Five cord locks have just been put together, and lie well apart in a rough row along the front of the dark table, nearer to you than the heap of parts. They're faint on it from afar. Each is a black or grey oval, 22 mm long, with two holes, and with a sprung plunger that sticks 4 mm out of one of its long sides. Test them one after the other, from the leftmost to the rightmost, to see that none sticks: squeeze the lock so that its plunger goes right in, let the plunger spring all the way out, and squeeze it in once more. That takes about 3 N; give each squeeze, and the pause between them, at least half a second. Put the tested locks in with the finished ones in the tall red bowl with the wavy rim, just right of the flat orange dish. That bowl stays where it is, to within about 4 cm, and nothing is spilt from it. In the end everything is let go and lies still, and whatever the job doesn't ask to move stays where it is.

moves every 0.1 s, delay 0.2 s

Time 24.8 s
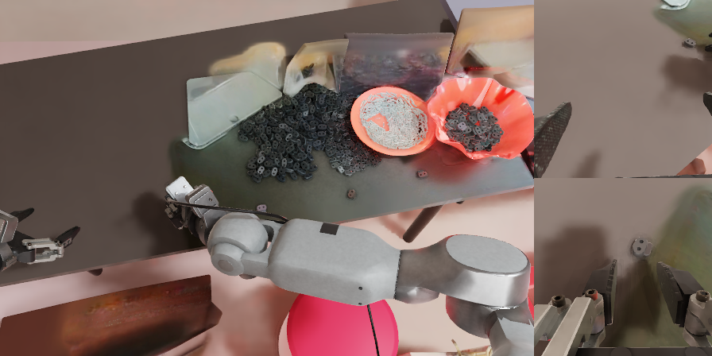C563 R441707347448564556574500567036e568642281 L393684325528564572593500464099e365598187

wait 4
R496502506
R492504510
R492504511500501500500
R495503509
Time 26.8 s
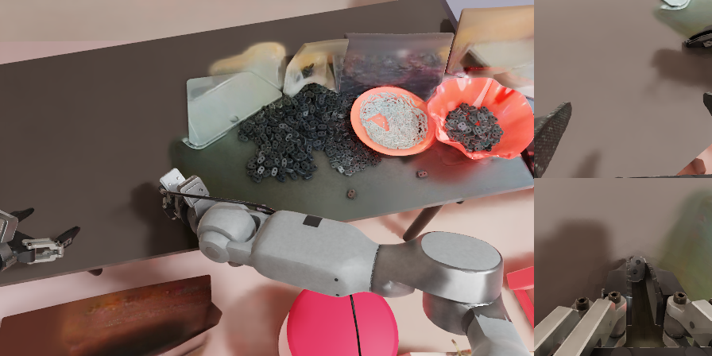C563 R436712353449565557575500566015e560642282 L393684325528564572593500464099e365598187

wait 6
R500500500500500500514
R500500500500500500510
R500500500500500500507
hold
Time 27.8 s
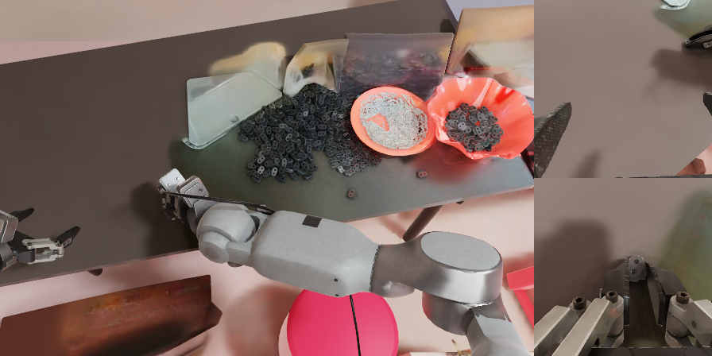C563 R436712353450565557575500566025e560642282 L393684325528564572593500464099e365598187

hold
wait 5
R500500500500500500484
R500500500500500500484
R500500500500500500489
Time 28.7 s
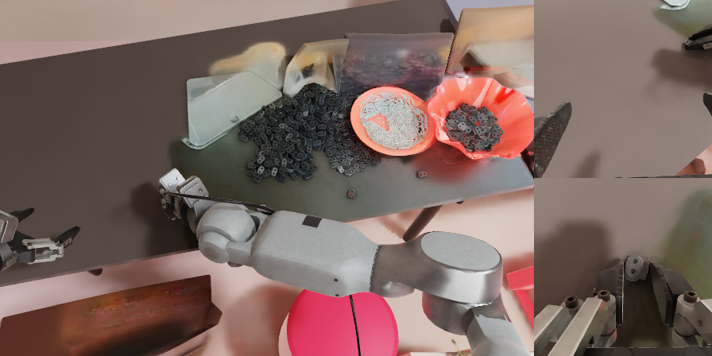C563 R436712353450565557575500566023e560642282 L393684325528564572593500464099e365598187

R500500500500500500495
R500500500500500500495
R500500500500500500495
R500500500500500500504
hold
R501490500500500500490
R503480500
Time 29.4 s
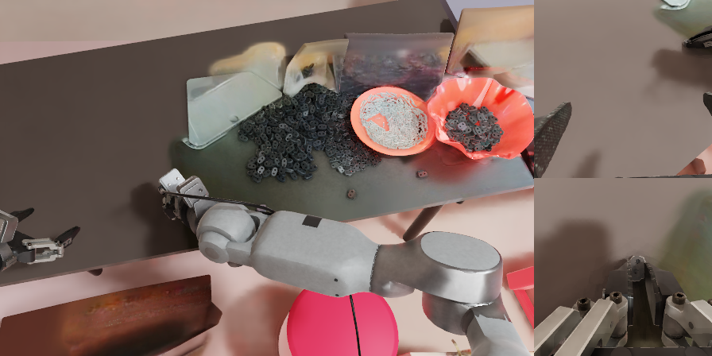C563 R436712353450565557575500566014e561642282 L393684325528564572593500464099e365598187

R518474501501500501504
R532475500
R551479499499501499500
R558477497
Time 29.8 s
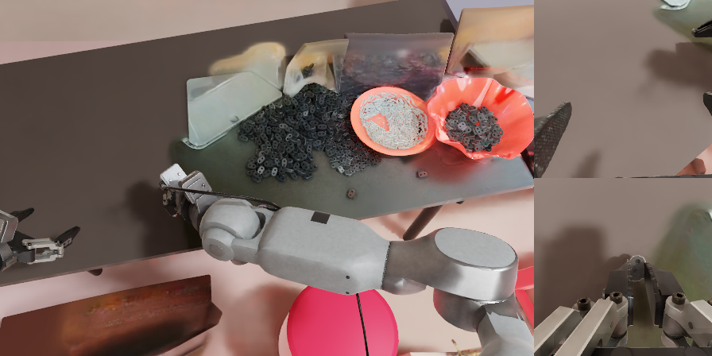C563 R440705353449564557575500566014e566640282 L393684325528564572593500464099e365598187

R566478500500502499500
R567482499499502499500
R566484500499502499500
R568484503499503499500
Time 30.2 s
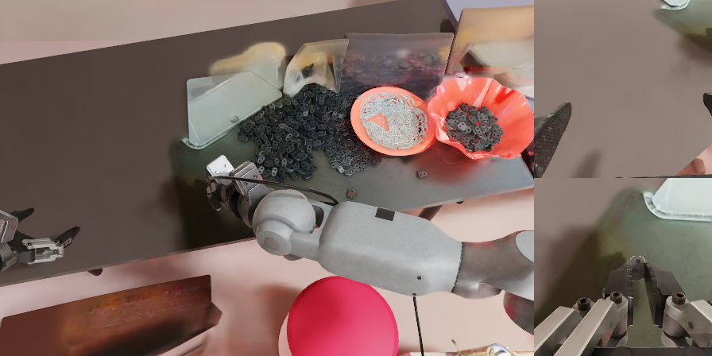C563 R465698352452566557576500564014e588634278 L393684325528564572593500464099e365598187

R568486504498503499500
R568487505498503499500
R570488508499503498500
R570490509498504498500
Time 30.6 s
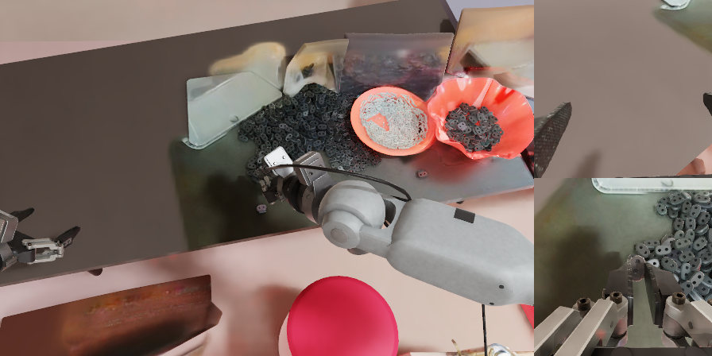C563 R492693353455568557579501561014e608626269 L393684325528564572593500464099e365598187

R570490512498504498500
R570491514498504498500
R572493517499504498500
R573494518499504498500
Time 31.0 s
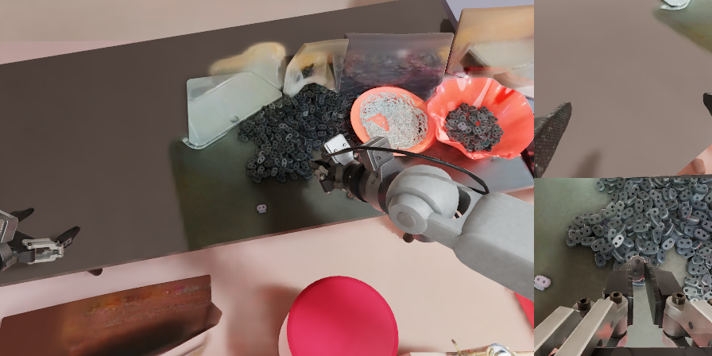C563 R519690356459571557581501558014e622617258 L393684325528564572593500464099e365598187

R574495519498505498500
R574496521498505497500
R574497523499504497500
R574499524499504498500
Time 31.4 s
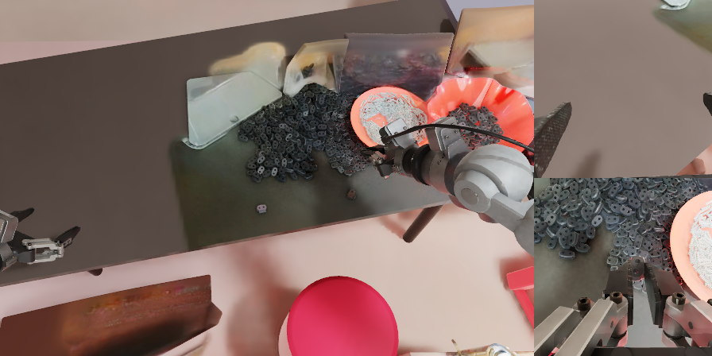C563 R550687363463574556584501554014e630609249 L393684325528564572593500464099e365598187

R575501525498505498500
R574501526498505498500
R573503528499504499500
R573506529499503499500
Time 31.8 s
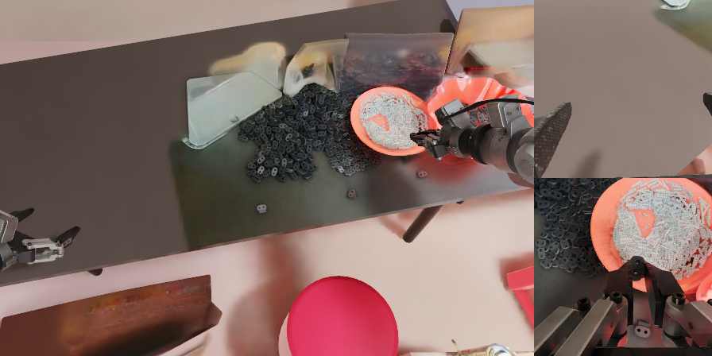C563 R573687371466576556586500551014e631606248 L393684325528564572593500464099e365598187

R571512529
R570514530
R557522523
R546527518500503499500
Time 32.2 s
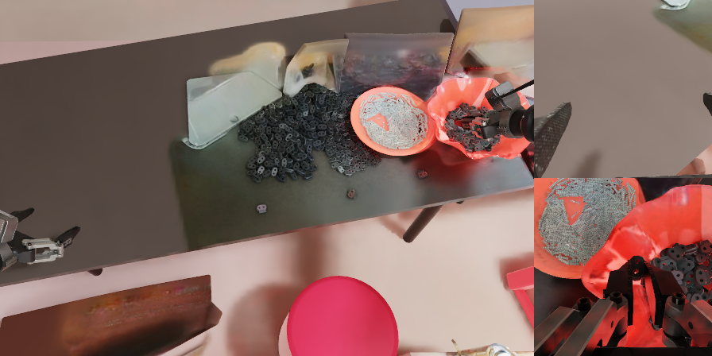C563 R600691383467576555586501551014e627607254 L393684325528564572593500464099e365598187

R526529508
R514528501
R506516498
R502507498
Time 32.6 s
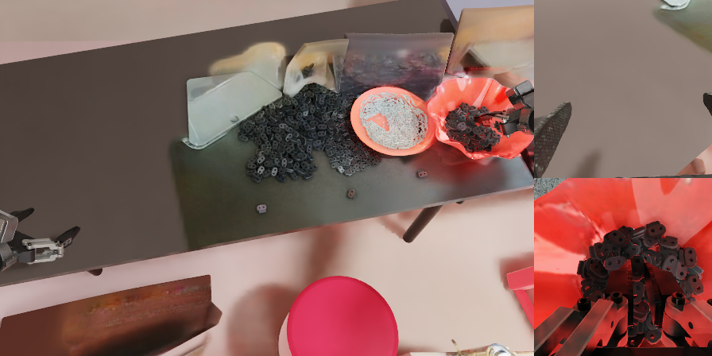C563 R611700388468576556587500549014e622611262 L393684325528564572593500464099e365598187

hold
hold
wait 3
R500500500500500500523
R500500500500500500523
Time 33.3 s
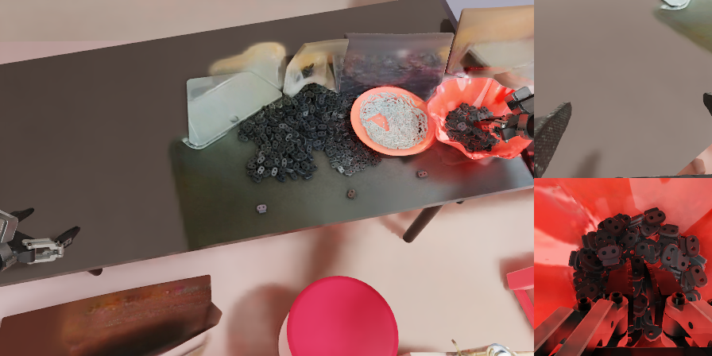C563 R612703388469577556587500548014e621612263 L393684325528564572593500464099e365598187

R500500500500500500517
R500500500500500500505
hold
hold
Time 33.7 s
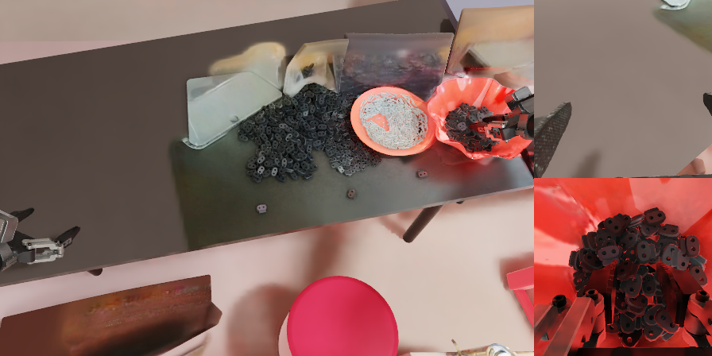C563 R612703388469577556587500548035e621612263 L393684325528564572593500464099e365598187

hold
R500489500
R499478500
R488470497
R476469493
R453474485500494500500
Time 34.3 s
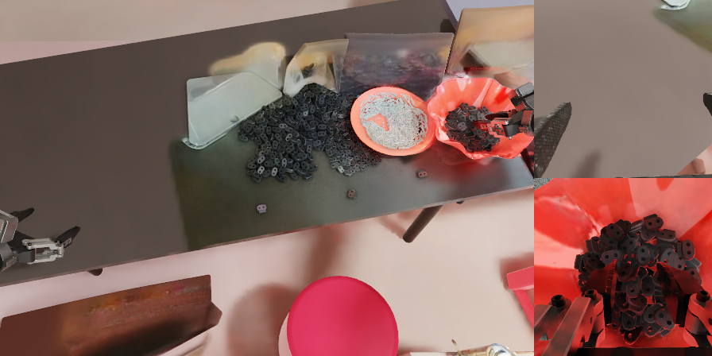C563 R612696387470577556588500547036e623609260 L393684325528564572593500464099e365598187

R439479480500489500500
R432487476500483500500
R433492474499479499500
R435497474499477499500
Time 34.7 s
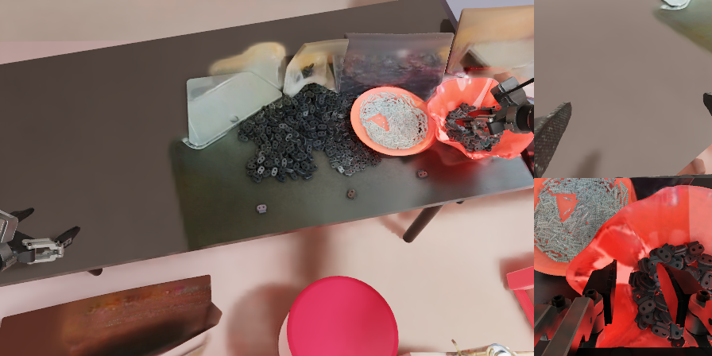C563 R595689381464577553583500556036e627605255 L393684325528564572593500464099e365598187

R434498476499475499500e492503512
R434503475499473498500e487506518
R434503477500473499500
R436506476499472499500
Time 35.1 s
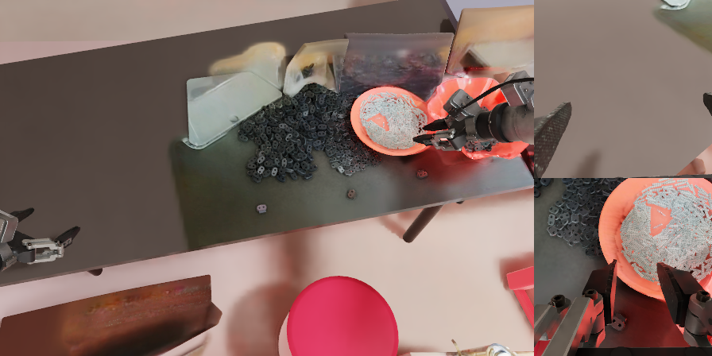C563 R569688370451579537560500580036e626605258 L393684325528564572593500464099e365598187

R438507476499472498500
R440509478500473498500
R440510477500474498500
R440512477500476498500e467513527
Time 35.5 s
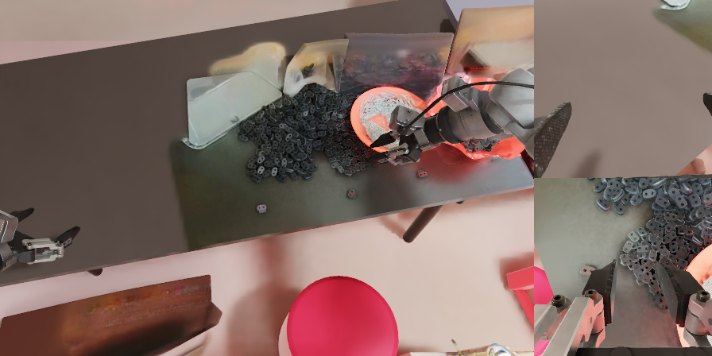C563 R543691360442580514523500597036e617606269 L393684325528564572593500464099e365598187

R440513477500478498500e465515526
R439516477500481499500
R440519477500483499500
R448521479500490499500
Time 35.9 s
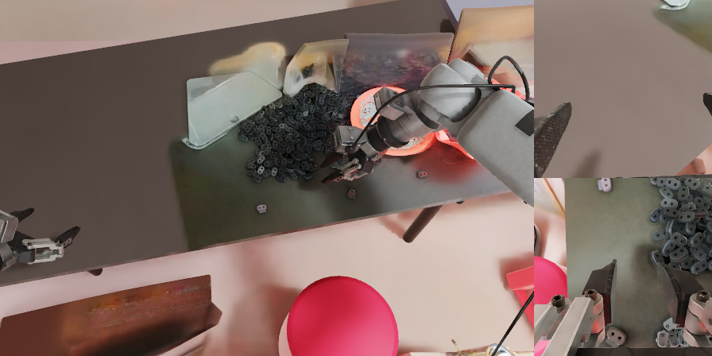C563 R516696350443582493487499599036e603611280 L393684325528564572593500464099e365598187

R456522482500497499500
R471520486
R478517488
R490510495
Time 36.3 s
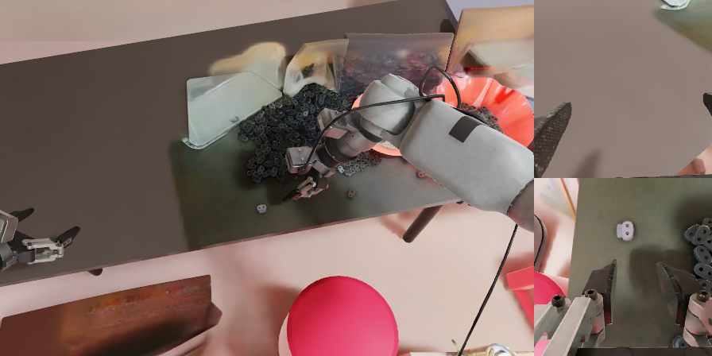C563 R499703343444582488479499598036e594614285 L393684325528564572593500464099e365598187

R497504498e497507499
Re500505499
hold
hold
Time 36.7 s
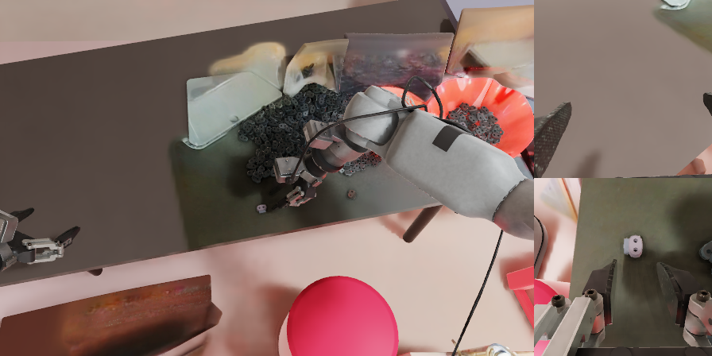C563 R495707341444582488478500598036e592617285 L393684325528564572593500464099e365598187

hold
R495503499
R491506498
R488507496
R491506496500499500500
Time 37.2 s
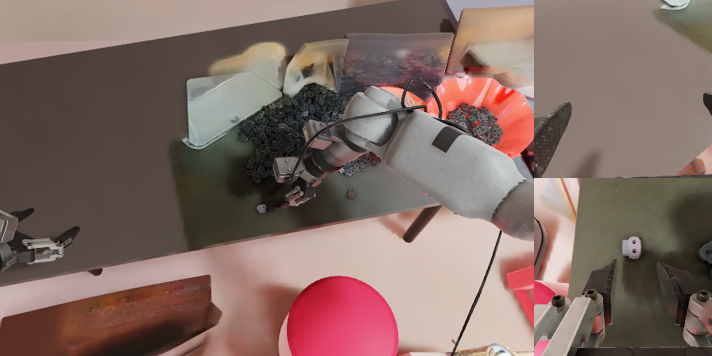C563 R494707341444582488478500598036e591618285 L393684325528564572593500464099e365598187

R494506498
R495507499
R495507498
R495507498
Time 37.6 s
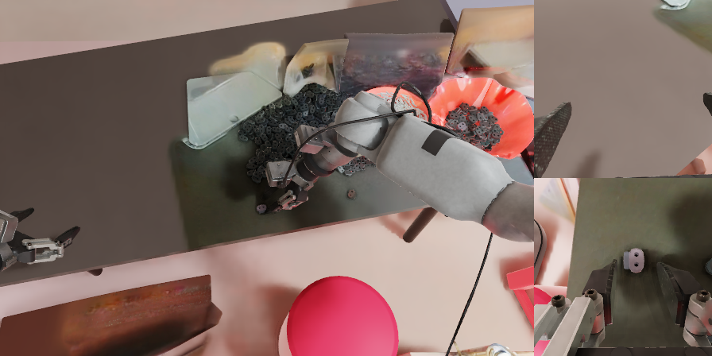C563 R491709340444582488478500598036e589619286 L393684325528564572593500464099e365598187

R495507498
R497504499500499500473
R498502499500499500473
R499500500500500500481
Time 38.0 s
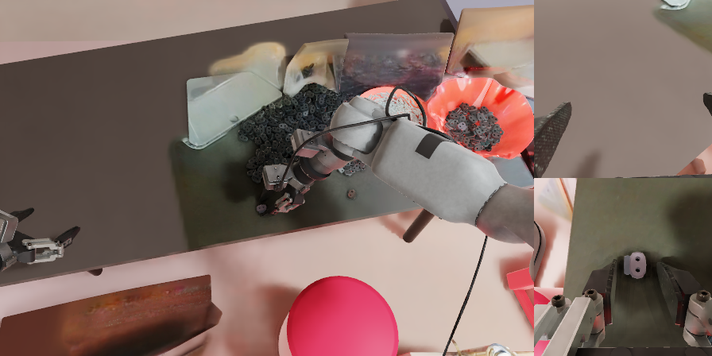C563 R489712340444582487478500597029e588620286 L393684325528564572593500464099e365598187

R499500500500500500495
hold
hold
R499500500500500500504
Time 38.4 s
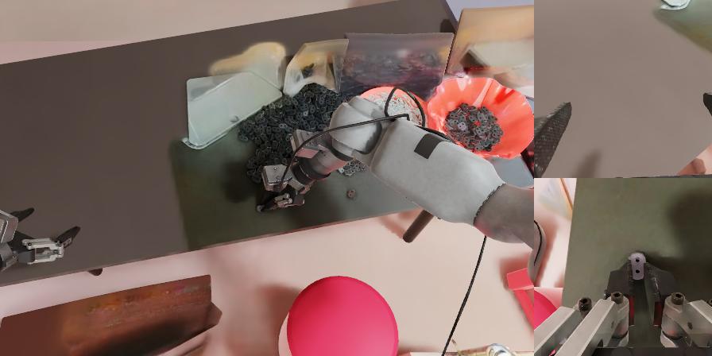C563 R489712340444582487478500597013e587621286 L393684325528564572593500464099e365598187

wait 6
R500500500500500500514
R500500500500500500512
R500500500500500500509
hold
hold
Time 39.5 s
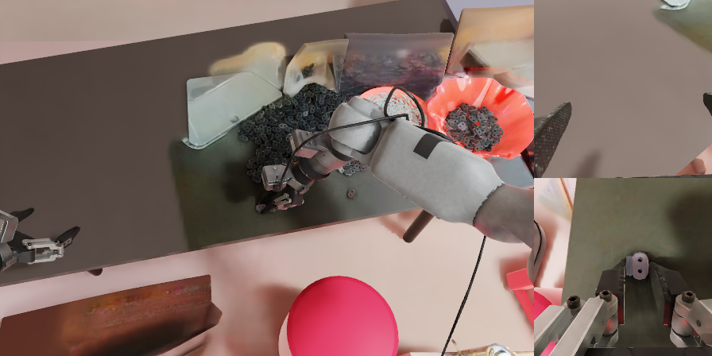C563 R489712340444582487478500597024e587621286 L393684325528564572593500464099e365598187

hold
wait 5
R500500500500500500484
R500500500500500500484
R500500500500500500489
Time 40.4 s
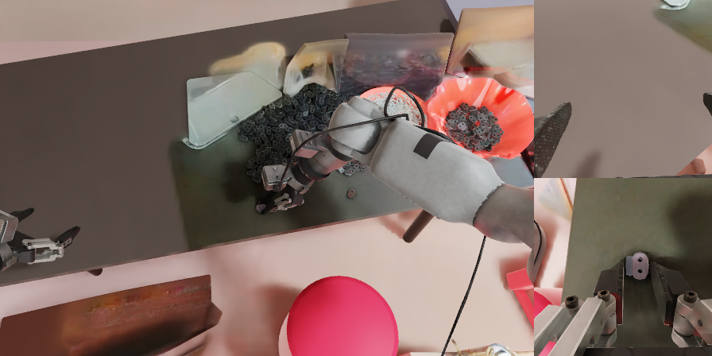C563 R489712340444582487478500597023e587621286 L393684325528564572593500464099e365598187

hold
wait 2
R500500500500500500504
hold
R501491500
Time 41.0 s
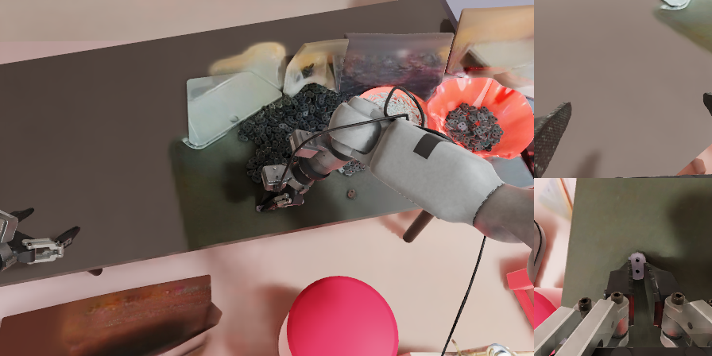C563 R489712340444582487478500597013e587621286 L393684325528564572593500464099e365598187

R502481500
R515475502500501501500
R528476504500502501500
R547479506500508500500
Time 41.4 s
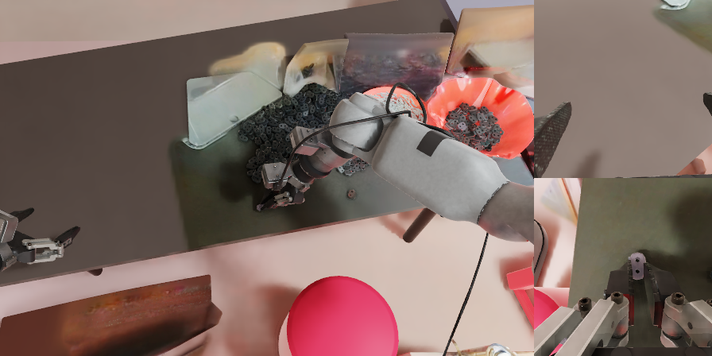C563 R491706340444582487478500597013e592618285 L393684325528564572593500464099e365598187

R555477508501513500500
R563479510501517500500
R562480511500519500500e546497461
R562483513500521500500e541500459
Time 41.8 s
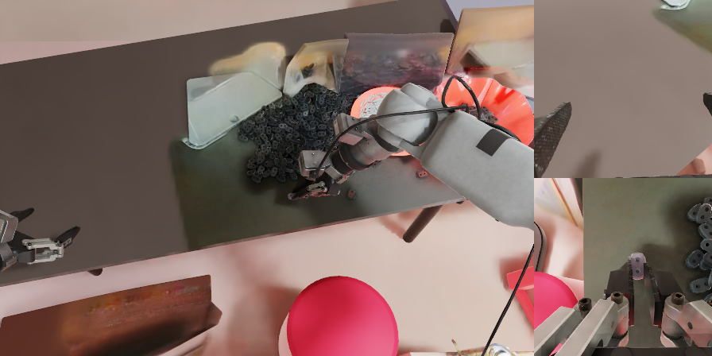C563 R510700343443582495492500600013e605614278 L393684325528564572593500464099e365598187

R561484516501523501500
R562486518501525501500
R563487520500525501500
R562489523500525500500
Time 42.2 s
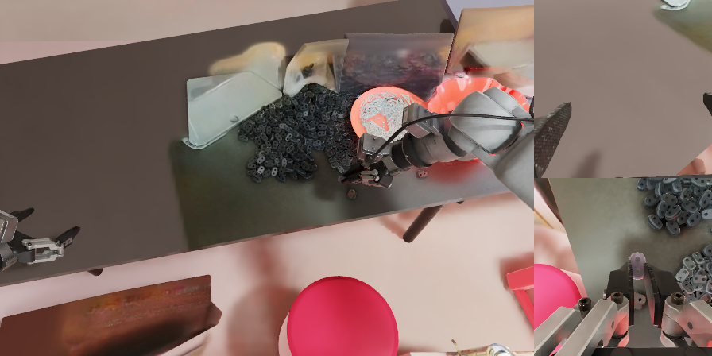C563 R536693349445582514524500597013e620613263 L393684325528564572593500464099e365598187

R562491527500526500500
R560492529500525500500
R561494531500524500500
R561495535501523500500
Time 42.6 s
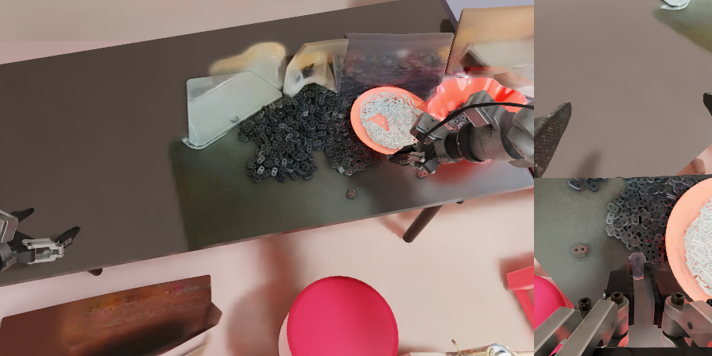C563 R560689359453582532557500582013e628611252 L393684325528564572593500464099e365598187

R561497537500522500500
R559501539500519500500
R556502542500517500500
R554507543500512500500
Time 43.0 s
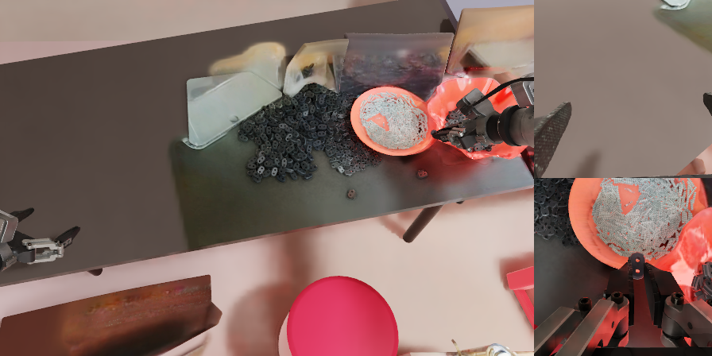C563 R587689375467582546581500558013e627612253 L393684325528564572593500464099e365598187

R553511544501507500500
R543521534500504500500
R535527524500503500500
R521527512
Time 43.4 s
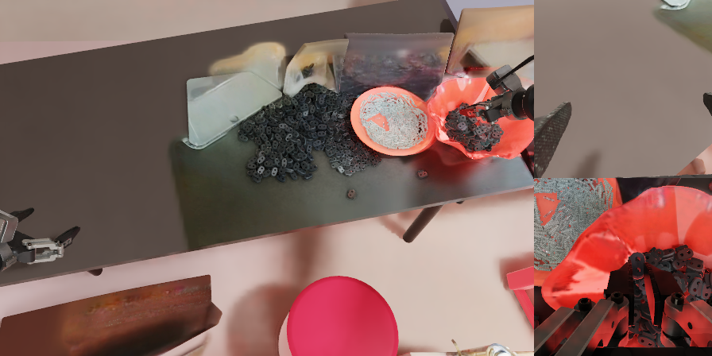C563 R602692390471582550586500550013e620613263 L393684325528564572593500464099e365598187

R513525504
R506515500
R501506499
R501499500
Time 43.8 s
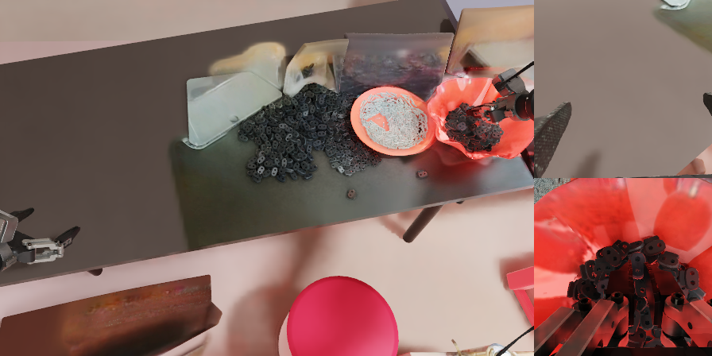C563 R608702395472582550587500549013e611616271 L393684325528564572593500464099e365598187

hold
hold
R501499500500500500523
R501499500500500500523
R501499500500500500518
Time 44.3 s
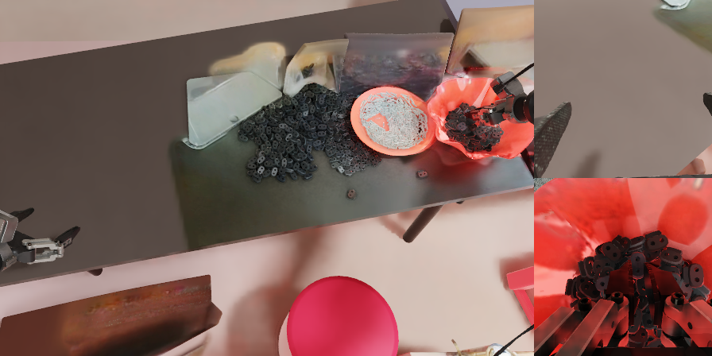C563 R608703394472582550587500549018e611617272 L393684325528564572593500464099e365598187

R501499500500500500506
hold
hold
hold
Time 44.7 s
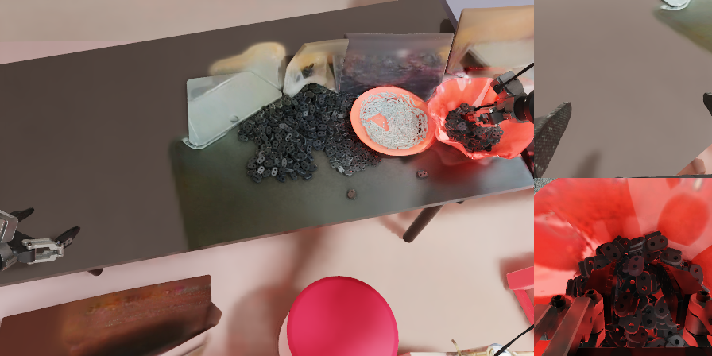C563 R608703394472582550587500549036e611617272 L393684325528564572593500464099e365598187

hold
R499488500
R499476499
R487467493501501500500
R474467486501502500500
R450475472500507500500
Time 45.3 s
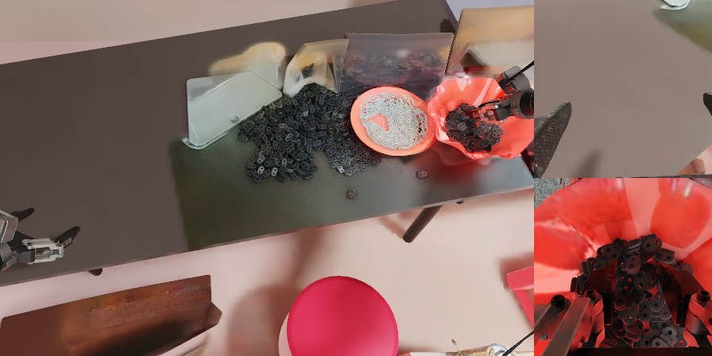C563 R610695393474582551589500546036e616614267 L393684325528564572593500464099e365598187

R436483464500513501500
R424494455500516501500
R428501449499521499500e515487479
R424509442498526500500e505503490
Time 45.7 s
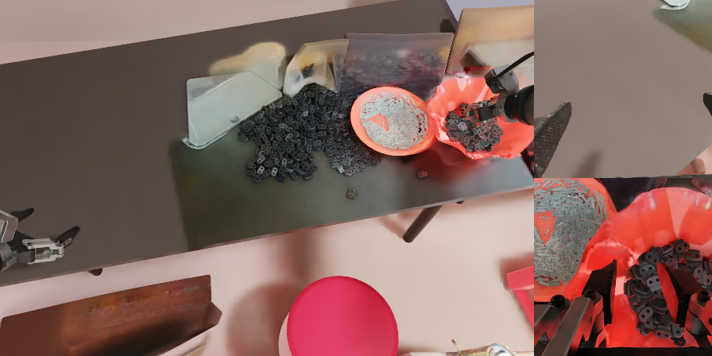C563 R596687386481581556595500532036e626611255 L393684325528564572593500464099e365598187

R419513437497530500500
R417520431496532500500
R413523428496533501500e469539530
R413528427496530502500e458544536
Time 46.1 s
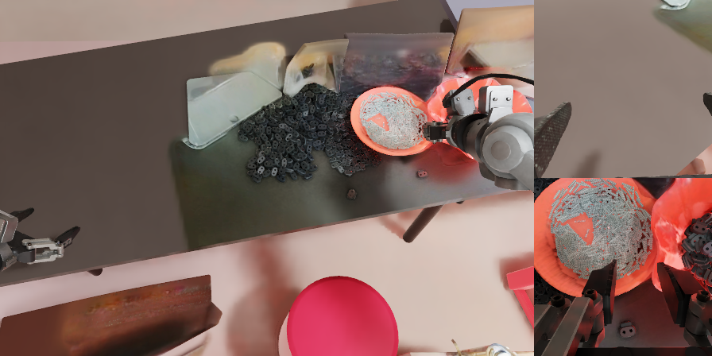C563 R577688374500580560600499501036e627612253 L393684325528564572593500464099e365598187

R417531431496526502500e449546538
R430532447497513502500
R452527466499506501500
R469525476
